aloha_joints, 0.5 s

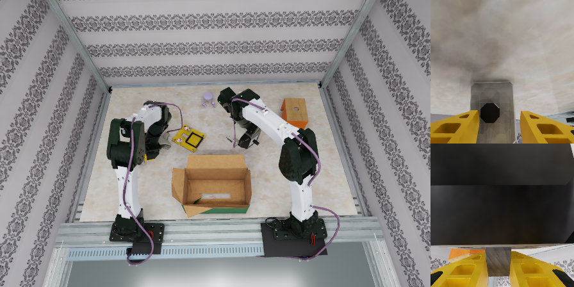R joints 33 118 108 -78 27 -102, 377 -143 153, 28 -35 -89, 71 71 -5, 15. L joints -8 126 92 -84 -22 39, 312 310 46, -37 46 -81, -81 -58 4, 32. Camera -151 2 956, 49 0 -87, -2 -100 -1
[-0.146, 2.208, 1.610, -1.463, -0.380, 0.675, 0.34, 0.580, 2.052, 1.890, -1.362, 0.471, -1.784, 0.16]

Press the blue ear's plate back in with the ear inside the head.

[-0.119, 2.163, 1.515, -1.344, -0.389, 0.706, 0.34, 0.580, 2.052, 1.890, -1.362, 0.471, -1.784, 0.00]
